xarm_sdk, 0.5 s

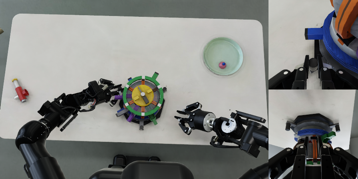R 304 -147 137, 23 59 -77, -92 38 2, 22. L 426 109 45, 42 -69 -59, -85 -53 1, 18. Camera 140 29 1358, 21 1 -98, 5 -100 0
right.set_servo_cartesian([304.3, -146.8, 136.6, 178.5, 39.4, -113.6])
right.set_gripper_position(216)
left.set_servo_cartesian([425.6, 109.1, 44.8, 179.1, -54.0, -57.5])
left.set_gripper_position(178)

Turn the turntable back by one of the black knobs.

right.set_servo_cartesian([304.4, -146.8, 136.5, 178.6, 39.4, -113.5])
right.set_gripper_position(219)
left.set_servo_cartesian([436.3, 102.7, 45.7, 179.1, -54.0, -55.9])
left.set_gripper_position(174)
